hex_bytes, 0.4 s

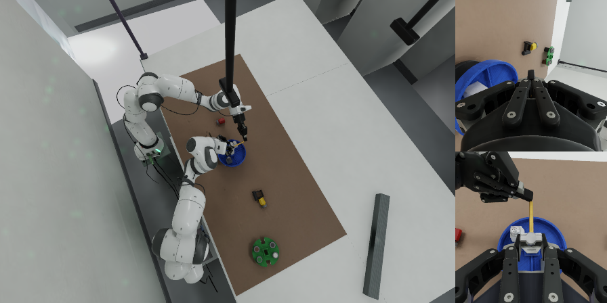R 22 1202 426, 57 77 27, 45 -2 -89, 31. L 112 1239 481, 29 46 -84, 24 -88 -41, 0. Camera 1453, 0 95 31, 100 0 0

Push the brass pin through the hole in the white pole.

7FD7FD7FC800800800FFF7947FA8117FA7F87FFFFF
